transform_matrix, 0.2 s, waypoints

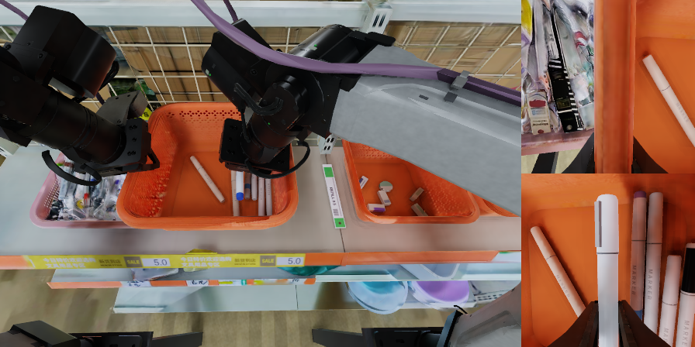R 290 29 205, 24 32 -92, 1 -95 -33, 12. L 286 187 213, 28 -21 -94, 3 -97 23, 13. Camera 53 4 553, 53 -2 -85, -1 -100 1
right matrix: 0.970 0.008 0.243 0.290 -0.072 -0.945 0.319 0.029 0.232 -0.327 -0.916 0.205; gripper: 0.012
left matrix: 0.959 0.028 0.282 0.286 0.091 -0.973 -0.212 0.187 0.268 0.229 -0.936 0.213; gripper: 0.013

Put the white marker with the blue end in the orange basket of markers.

right matrix: 0.948 0.018 0.319 0.302 -0.109 -0.921 0.373 0.048 0.301 -0.388 -0.871 0.207; gripper: 0.000
left matrix: 0.933 0.029 0.358 0.308 0.107 -0.974 -0.199 0.186 0.343 0.224 -0.912 0.221; gripper: 0.000
